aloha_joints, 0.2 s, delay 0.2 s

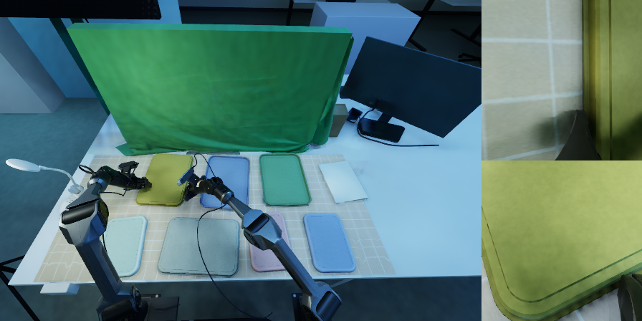R joints 42 157 -140 26 35 -35, 467 199 18, 33 64 -69, 87 -49 -3, 0. L joints 21 126 -94 -31 51 41, 478 410 23, 36 -28 -89, -3 -96 29, 55. Camera -43 -36 870, 63 -2 -78, 0 -100 2
[0.359, 2.205, -1.637, -0.549, 0.887, 0.719, 0.55, 0.741, 2.738, -2.440, 0.453, 0.618, -0.603, 0.00]

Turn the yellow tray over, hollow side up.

[0.335, 2.123, -1.655, -0.552, 0.983, 0.662, 0.54, 0.749, 2.747, -2.444, 0.462, 0.625, -0.606, 0.00]
